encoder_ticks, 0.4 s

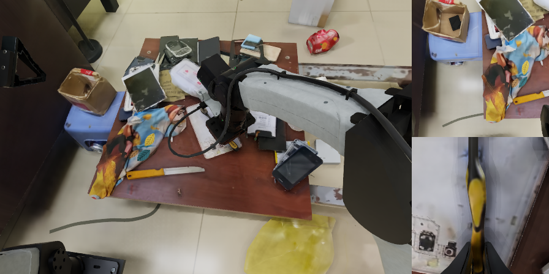R joints 42 133 105 -54 0 0, 358 12 24, 11 10 -99, 67 -75 0, 11. L joints 13 78 98 -83 6 12, 280 358 308, 46 1 -89, 1 -100 0, 98. Camera 57 -4 561, 47 12 -87, 13 -99 -6
2524,3557,3247,1433,2047,2049,11,2200,2935,3162,1102,2114,2179,98

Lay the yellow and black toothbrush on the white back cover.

2524,3557,3248,1431,2048,2055,33,2200,2935,3162,1102,2114,2179,98
